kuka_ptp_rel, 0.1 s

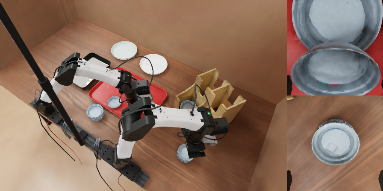R joints -47 102 79 -69 0 0, 215 -482 121, -2 3 -100, -74 -68 -1, 95. L joints -56 132 105 -53 -3 -17, 285 -141 45, 14 -11 -98, -61 -79 0, 95. Camera -165 -501 965, 48 33 -81, 57 -82 0

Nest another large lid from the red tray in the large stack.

R: PTP_REL {A1 0.01, A2 -0.09, A3 -0.11, A4 0.08, A5 -0.01, A6 0.01}
R: GRIP(95.4)
L: PTP_REL {A1 0.00, A2 -0.08, A3 -0.09, A4 0.06, A5 0.00, A6 0.00}
L: GRIP(95.4)
